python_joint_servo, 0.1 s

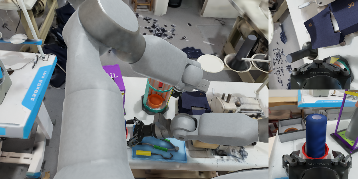R joints -17 69 -71 76 50 -3 -7, 429 172 17, 22 81 -55, 97 -26 0, 95. L joints -31 -84 101 -84 -51 36 8, 576 -94 152, 49 -23 -84, -77 34 -54, 0. Camera 10 200 854, 62 -10 -78, -6 -99 8
right.servo_j([-0.291, 1.201, -1.239, 1.323, 0.870, -0.053, -0.121])
right.gripper.move(0.095)
left.servo_j([-0.545, -1.469, 1.768, -1.473, -0.885, 0.633, 0.146])
left.gripper.move(0.000)

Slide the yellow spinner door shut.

right.gripper.move(0.096)
left.servo_j([-0.550, -1.457, 1.767, -1.503, -0.889, 0.645, 0.130])
